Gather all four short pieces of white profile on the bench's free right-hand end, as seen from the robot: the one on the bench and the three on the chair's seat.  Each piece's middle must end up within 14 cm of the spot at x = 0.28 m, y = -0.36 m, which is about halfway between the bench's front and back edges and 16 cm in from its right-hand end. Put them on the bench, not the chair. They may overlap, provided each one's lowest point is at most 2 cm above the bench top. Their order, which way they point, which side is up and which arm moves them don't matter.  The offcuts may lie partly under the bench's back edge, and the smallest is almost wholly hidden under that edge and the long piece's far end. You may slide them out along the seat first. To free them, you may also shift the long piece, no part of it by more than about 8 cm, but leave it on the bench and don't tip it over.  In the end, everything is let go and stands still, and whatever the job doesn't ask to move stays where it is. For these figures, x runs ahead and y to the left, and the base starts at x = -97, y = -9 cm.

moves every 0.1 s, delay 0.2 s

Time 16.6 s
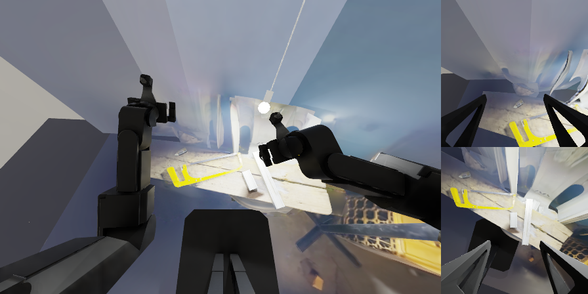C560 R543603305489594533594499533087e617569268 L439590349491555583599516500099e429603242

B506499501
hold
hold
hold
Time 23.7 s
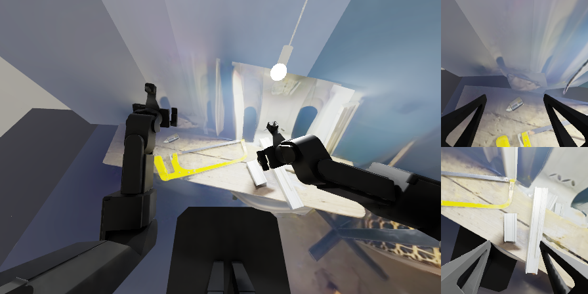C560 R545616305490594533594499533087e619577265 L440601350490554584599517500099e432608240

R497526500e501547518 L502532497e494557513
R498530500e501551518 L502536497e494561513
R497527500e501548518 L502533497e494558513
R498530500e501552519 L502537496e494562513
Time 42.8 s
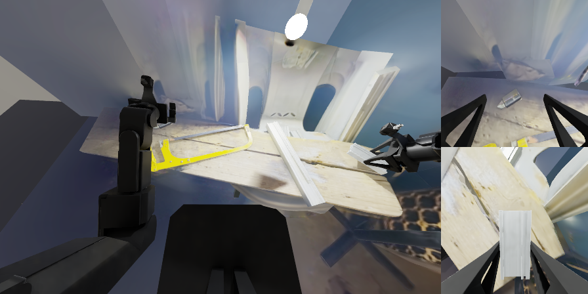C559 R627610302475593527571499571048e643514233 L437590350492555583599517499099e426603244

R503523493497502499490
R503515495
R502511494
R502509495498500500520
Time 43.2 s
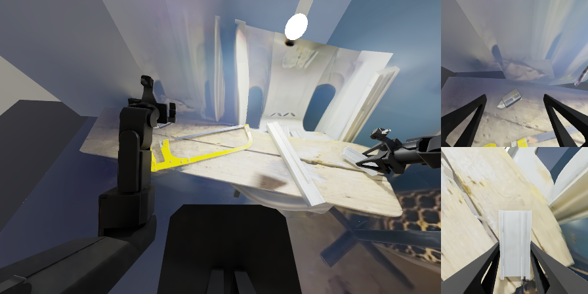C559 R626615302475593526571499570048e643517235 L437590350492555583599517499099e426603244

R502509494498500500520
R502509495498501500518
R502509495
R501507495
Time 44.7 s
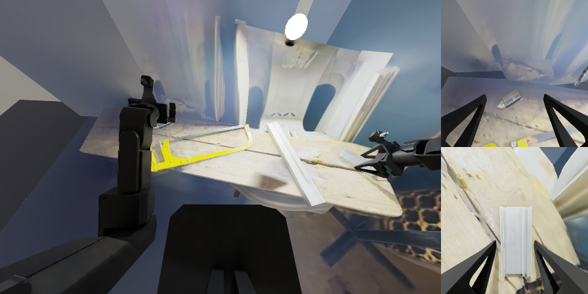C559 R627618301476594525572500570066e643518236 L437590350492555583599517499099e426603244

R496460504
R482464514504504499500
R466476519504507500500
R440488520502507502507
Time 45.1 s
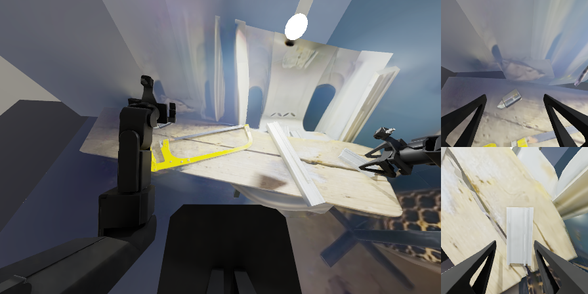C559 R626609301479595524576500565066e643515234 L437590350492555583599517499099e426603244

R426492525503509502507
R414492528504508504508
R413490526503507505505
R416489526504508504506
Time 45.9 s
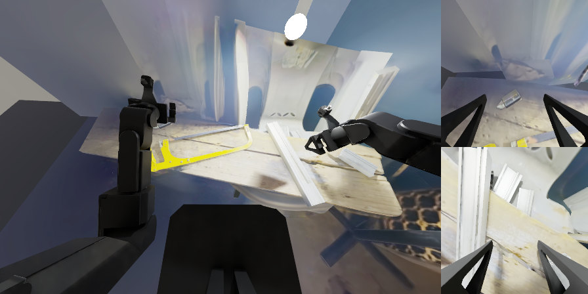C559 R581608318491595530594498535079e637536251 L437590350492555583599517499099e426603244

R463493513502503502500
R475492511502503501500
R479494510502503500500
R487494507
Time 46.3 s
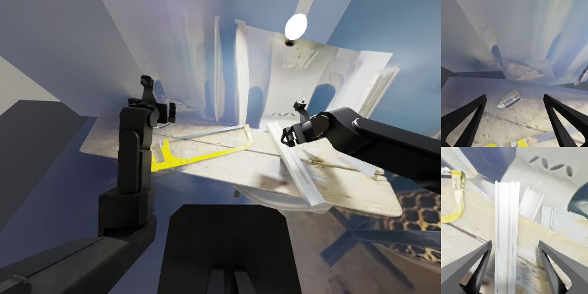C559 R563607323491594532597501526082e628550263 L437590350492555583599517499099e426603244

R494494505
R502494504
R503494504
R503495504
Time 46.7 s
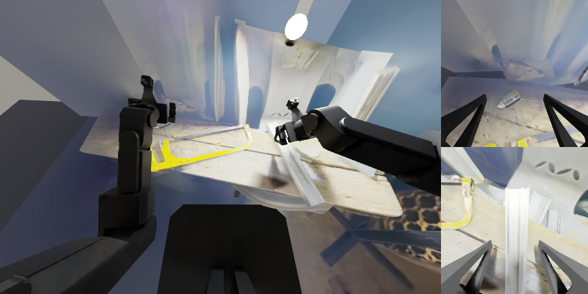C559 R558607324491594532597501525082e625553268 L437590350492555583599517499099e426603244

R501496503
R501498502
hold
hold
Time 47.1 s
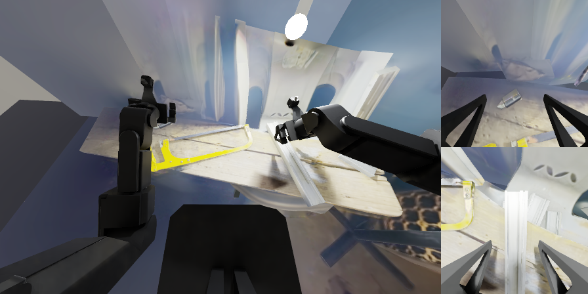C559 R558606325491594533597501525082e625553268 L437590350492555583599517499099e426603244

hold
R502506500
R503512500
R503520499
R504528497498502499500
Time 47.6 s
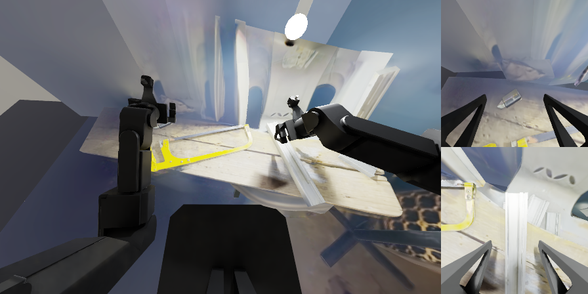C559 R558606325491593534597501525082e625553268 L437590350492555583599517499099e426603244

R503530496497502499500
R501529496497501500500
R498525497
R498523495
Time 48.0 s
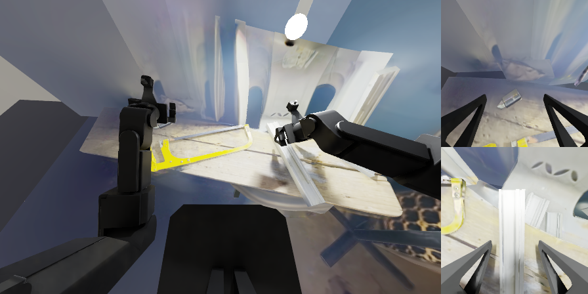C559 R560612326492593536597499524082e624555266 L437590350492555583599517499099e426603244

R498516496
R497512495
R496510496498500500460
R496510496498500501460
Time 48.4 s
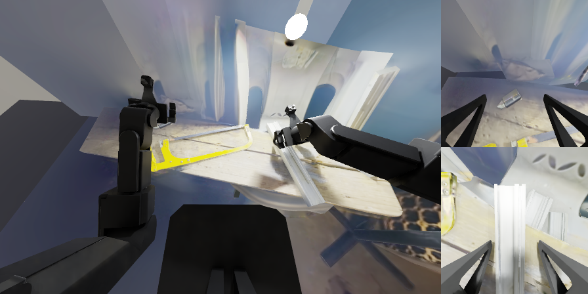C559 R561616326492593536597499524082e624556266 L437590350492555583599517499099e426603244

R496509496498500501460
R497509496498500500460
R497508497498500500460
R498507497498500500460
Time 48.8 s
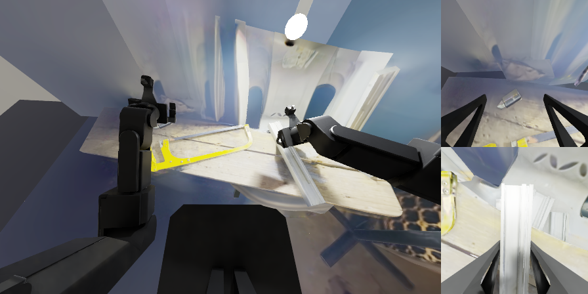C559 R560616326492593536597499524049e624556266 L437590350492555583599517499099e426603244

R500507490
R502507484
R504507474
R506507467
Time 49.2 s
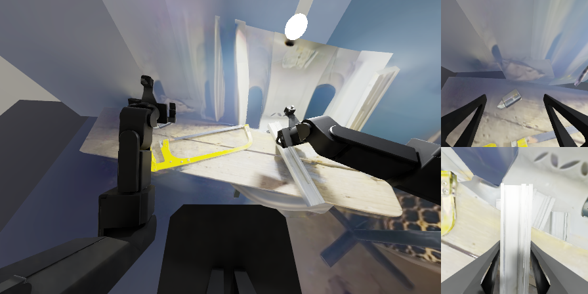C559 R560616325492593536597500523048e624557265 L437590350492555583599517499099e426603244

R509509464
R509508465e511501477
R508508469497500499490e509502480
R506508474497500500490
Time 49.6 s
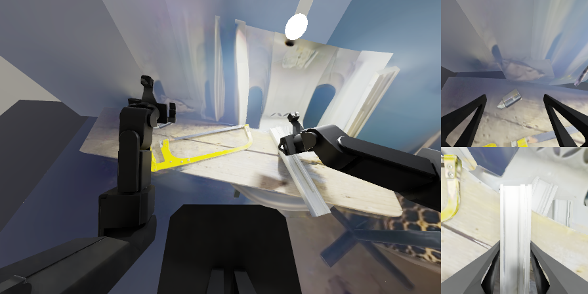C559 R561616316491593537597500524048e627556260 L437590350492555583599517499099e426603244

R505508483497500499490
R505508488497500499490
R504508491497500499523
R504508492497500499523
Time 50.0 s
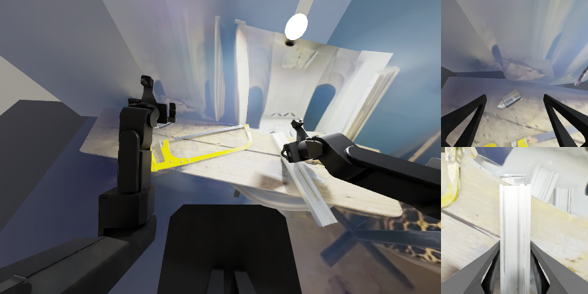C559 R562616312491592537597500524048e628557256 L437590350492555583599517499099e426603244

R504508492497500499520
R504504497
R504502499
R503502499
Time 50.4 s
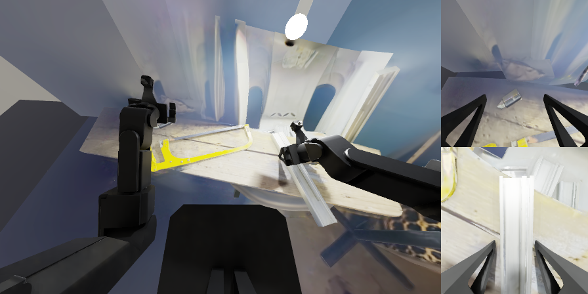C559 R562618310491593535597501524069e629557256 L437590350492555583599517499099e426603244

R502502499
hold
hold
hold
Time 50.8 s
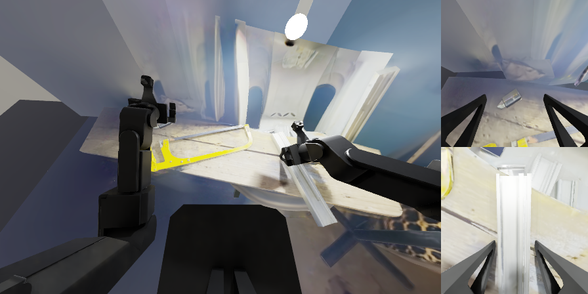C559 R563618309491594534597500524069e629556256 L437590350492555583599517499099e426603244

hold
R500494500
R500488500
R499473504501498500500
R498460508502495501500
R502465519503485500487
R509477526502478498487
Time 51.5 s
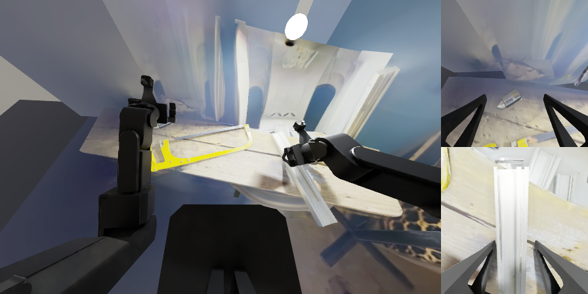C559 R564612308492595529597500526069e631552256 L437590350492555583599517499099e426603244

R523488537501473494474
R530494544500467492482
R536497548499467491472
R535500547498467491482
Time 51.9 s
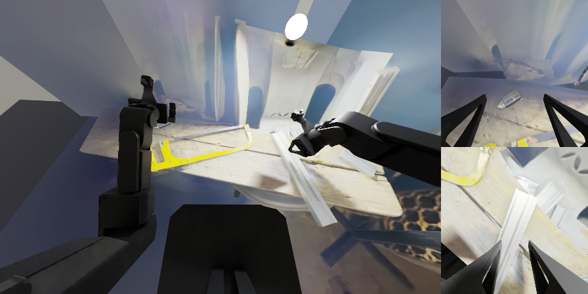C559 R566606316482596522572498569036e633542259 L437590350492555583599517499099e426603244

R531502546498471492479e486498530
R523504547499474493490e480503535
R516509540500484497490
R515510538502494499500
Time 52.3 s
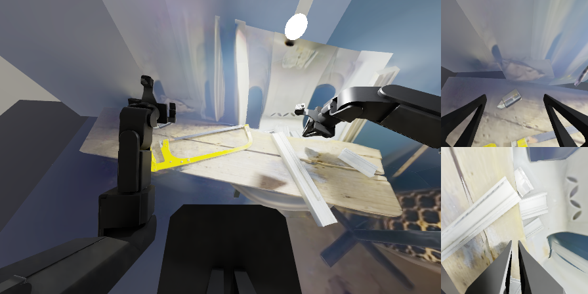C559 R579608328486599507529497596002e631537266 L437590350492555583599517499099e426603244

R511512523
R504509516
R497501511
R495498508
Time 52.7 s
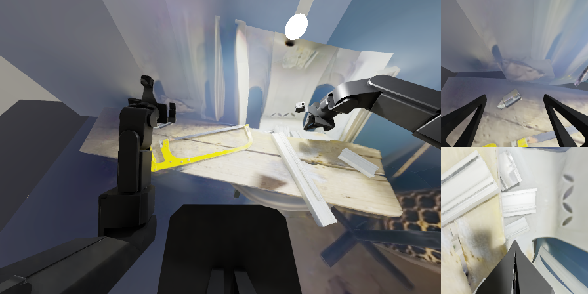C559 R585613337487599507525496597000e627539273 L437590350492555583599517499099e426603244

R493496507
R493496507
R493496507
R493496507
R495498505
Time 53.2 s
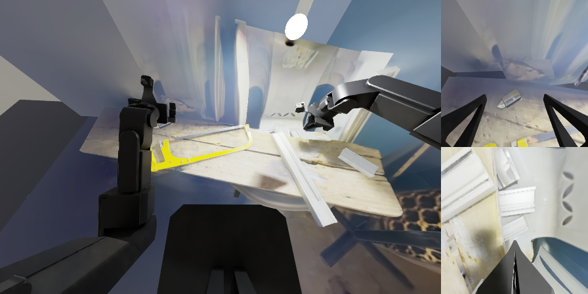C559 R585613338487599507525496597000e626539274 L437590350492555583599517499099e426603244

R498500502
hold
hold
R497505501
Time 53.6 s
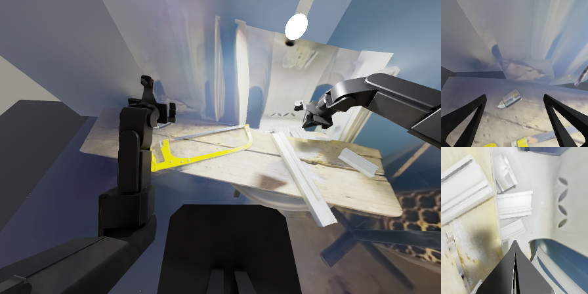C559 R584612339487599508524495597000e625539275 L437590350492555583599517499099e426603244

R495510501
R493517500
R495521498
R498525495
R500524494
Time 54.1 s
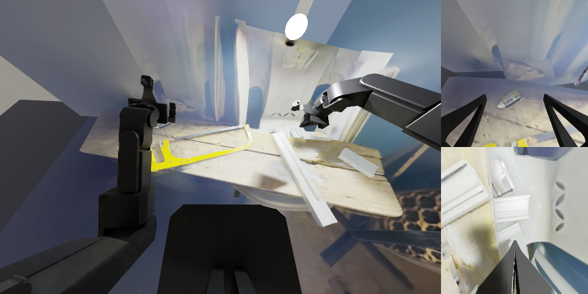C559 R582615341487599510523493597000e624541276 L437590350492555583599517499099e426603244

R501523495
R501522495
R500520494
R501518494
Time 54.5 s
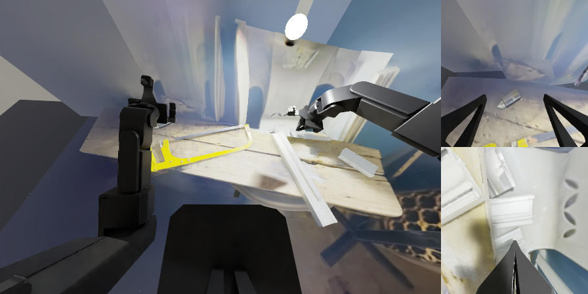C559 R582621341487599510523493597000e622544277 L437590350492555583599517499099e426603244

R501513495
R501510494
R504507497
R507507500
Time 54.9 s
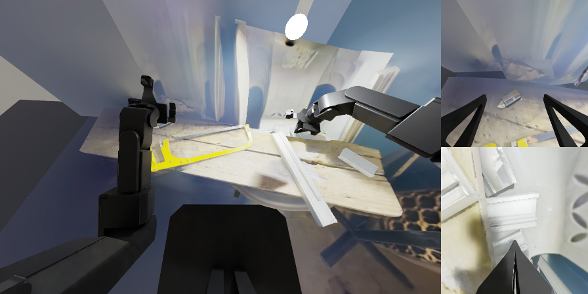C559 R582624341487599510523494597000e621545278 L437590350492555583599517499099e426603244

R513507504
R515505508
R516502511
R516502510
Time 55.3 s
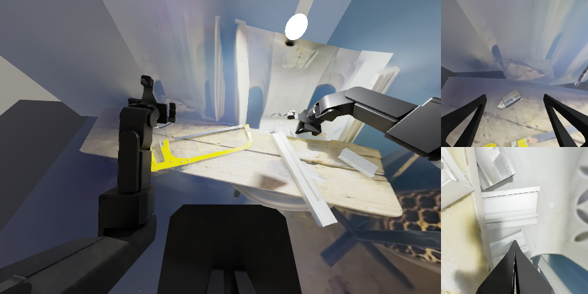C559 R585626343486599509523495597000e621545279 L437590350492555583599517499099e426603244

R513502508
R511502506
R506502503
R503502501
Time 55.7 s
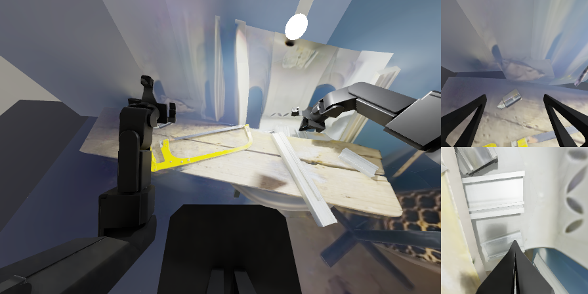C559 R590626346486599509523495597000e620544280 L437590350492555583599517499099e426603244

R501495500
R501488499
R500481500500506501514
R500478501501511502508
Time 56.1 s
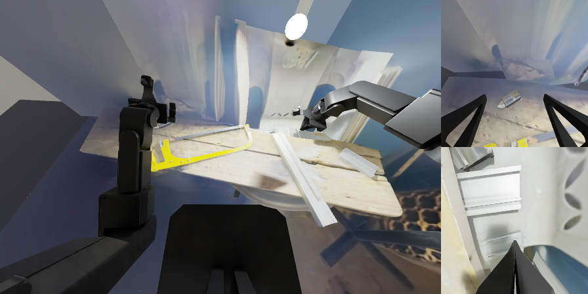C559 R591625346487599508524495597000e620543281 L437590350492555583599517499099e426603244

R504483500503519502516
R504487499503527503509
R501495492501530504520
R498499491501531505515e511519474
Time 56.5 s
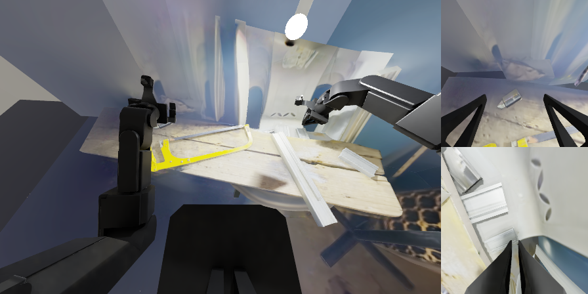C559 R591616349488598515552493585016e623543277 L437590350492555583599517499099e426603244

R496496493502531505523e508520476
R495495494503532506516
R496494495503530505522
R497495495502529505515
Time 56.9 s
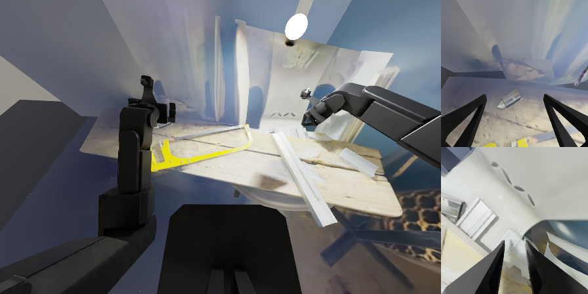C559 R591615349493597523587495549043e626548269 L437590350492555583599517499099e426603244

R496497495502524504516
R493498496502519504510
R489500496501511504508
R490501496500505503500
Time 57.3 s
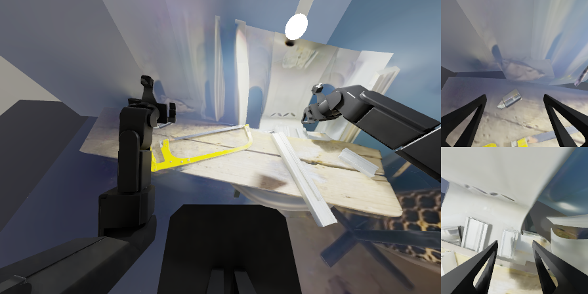C559 R593613349499596528599497514063e626552266 L437590350492555583599517499099e426603244

R496502496500503502500
R497502497
R497503496
R496503496
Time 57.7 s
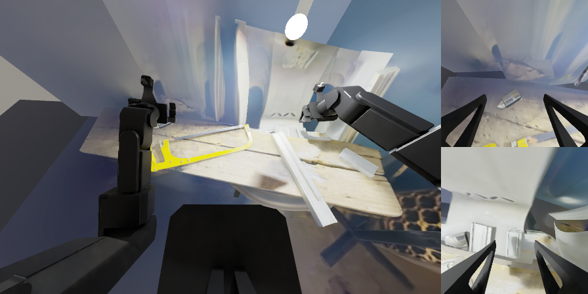C559 R592613349500596529600499505067e625554266 L437590350492555583599517499099e426603244

R496503496
R496503496
R498502498
hold
hold
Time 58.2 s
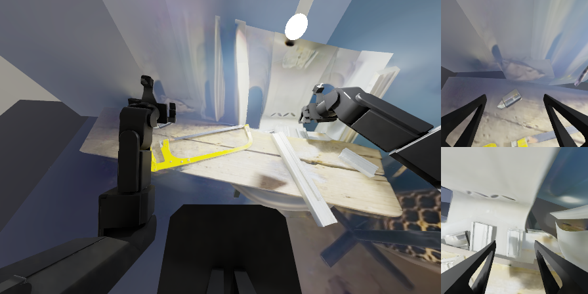C559 R591613348499596528600500505067e625554266 L437590350492555583599517499099e426603244

R499502499
hold
hold
hold
hold
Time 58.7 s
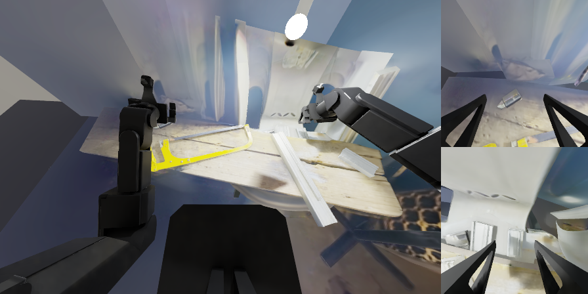C559 R591613348499596528600500505067e625555266 L437590350492555583599517499099e426603244

R500506498498502500500
R501511496495503500500
R501518495494503500500
R504522495495505499500
R506524495496504499500
R504525496497501498500
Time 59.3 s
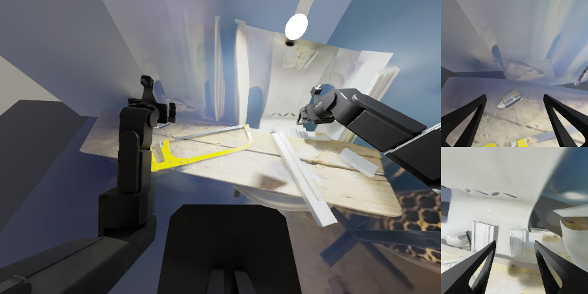C559 R590616347499597524600501500067e623556267 L437590350492555583599517499099e426603244

R504524497
R504524498
R505521497
R506518497
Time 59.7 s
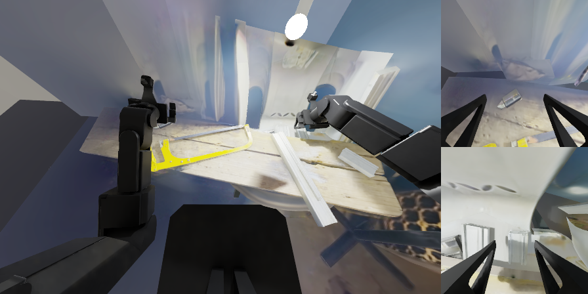C559 R590624347498597523600502500067e622559267 L437590350492555583599517499099e426603244

R505512498
R505508498
R504506498
R505506498
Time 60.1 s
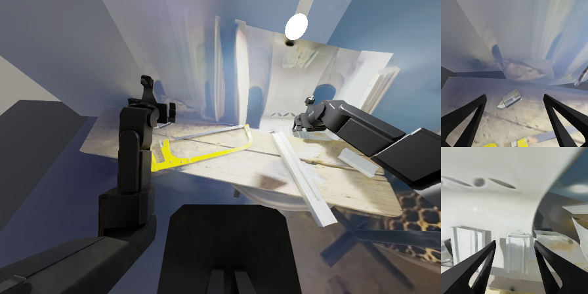C559 R590627346499598522600501499067e621560267 L437590350492555583599517499099e426603244

R504506498499500499460
R504505498499500499460
R504504498499500499460
R503504499500500499460
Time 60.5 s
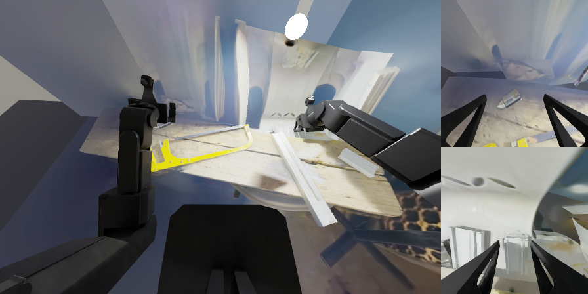C559 R590627346499598522600501499046e621560267 L437590350492555583599517499099e426603244

R503504499500500499460
R503504498499500499460
R503503499499496499490
R503502500499491499490
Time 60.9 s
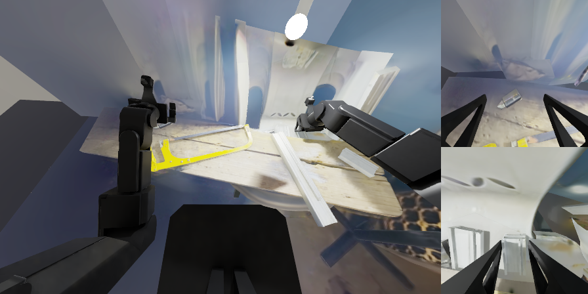C559 R590627347499597522600501500046e621560267 L437590350492555583599517499099e426603244

R505502500499483499490
R505502501500476500490
R510502503499473499490
R512502504499472498490
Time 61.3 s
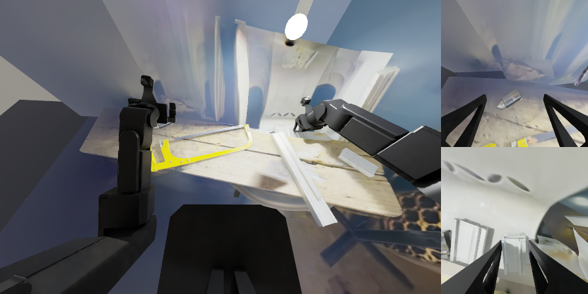C559 R588627347493597522596501527045e622557269 L437590350492555583599517499099e426603244

R512502505500472498490
R512502505500472498490
R513502505499477498490
R513501506499482498490
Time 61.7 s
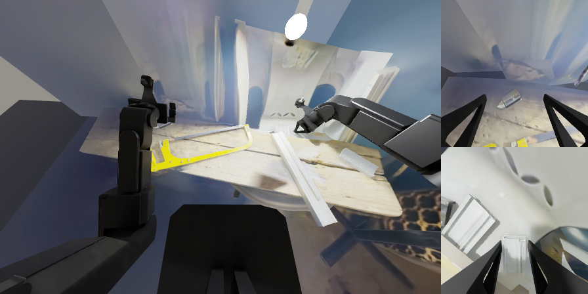C559 R589627348483597517573501568045e622552273 L437590350492555583599517499099e426603244

R506501506500487499490
R504501505500493499490
R503501503500497499490
R502501503
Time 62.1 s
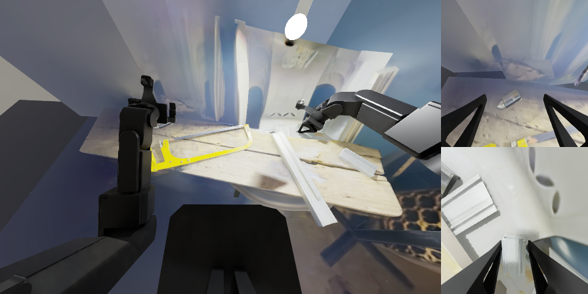C559 R592627349481597513558501581045e621548277 L437590350492555583599517499099e426603244

R501494502
R502487502
R500471503
R497455505
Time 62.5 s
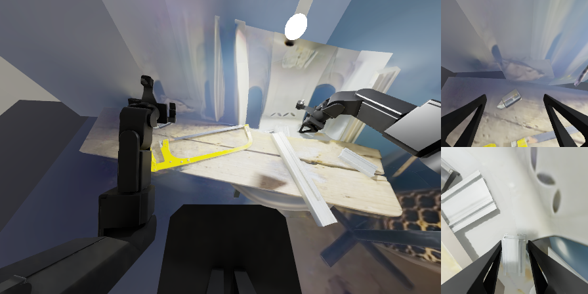C559 R593627348482598510557502582045e621547277 L437590350492555583599517499099e426603244

R498447509505499501490
R497450510505498501490e511488492
R495463508504498502490e507494494
R493472509505499503490
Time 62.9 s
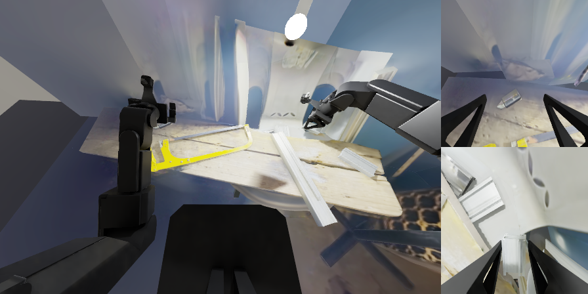C559 R594616347484598508557503582045e623544276 L437590350492555583599517499099e426603244

R497482506504499501490
R499483507504500502490
R499485507504500502490
R499485507504500501490
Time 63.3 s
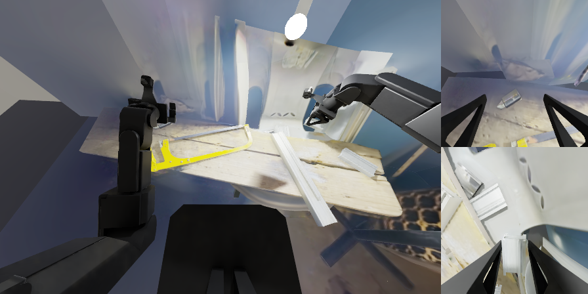C559 R593612347483598508556503583045e624543275 L437590350492555583599517499099e426603244

R499485507503500501490
R498485507503500501490
R499489506503500501490
R500496502
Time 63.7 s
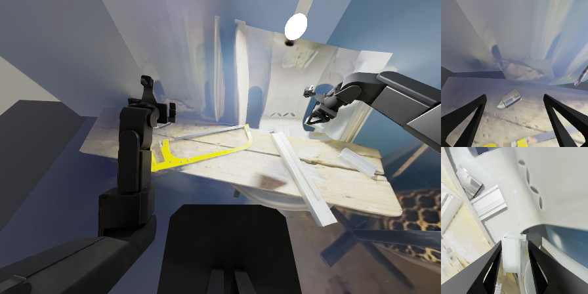C559 R592609348482598510556502583045e625542274 L437590350492555583599517499099e426603244

hold
hold
hold
R500500493500503500490
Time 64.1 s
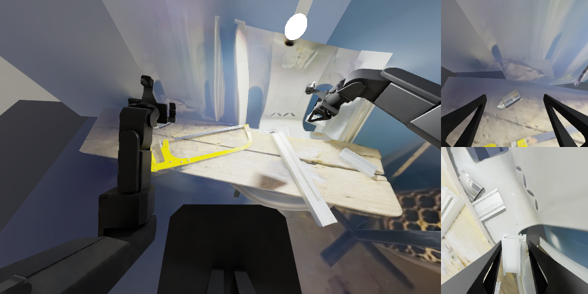C559 R592608349482598511556501583045e626541273 L437590350492555583599517499099e426603244

R500500484500505500490
R501501459500510501490
R502505440498516500490
R500504428498515500490
R494500432499514501490
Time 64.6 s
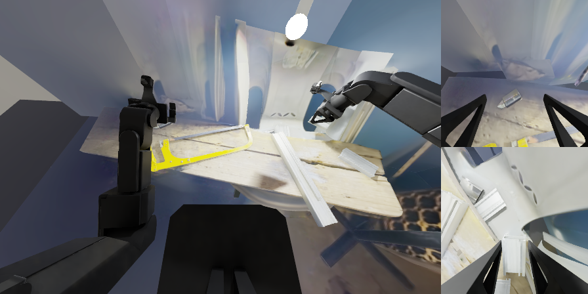C559 R595606338485598516572500569045e632539262 L437590350492555583599517499099e426603244

R490510446499509501490
R490520459499505501490
R493528478
R496531487
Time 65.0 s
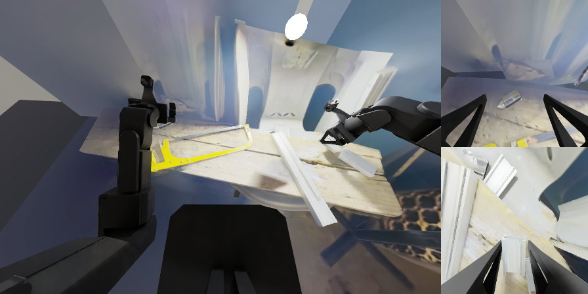C559 R595608318488597520585500553045e639535247 L437590350492555583599517499099e426603244

R500527495
R500527494497500500490
R497521494497500500490
R498515494
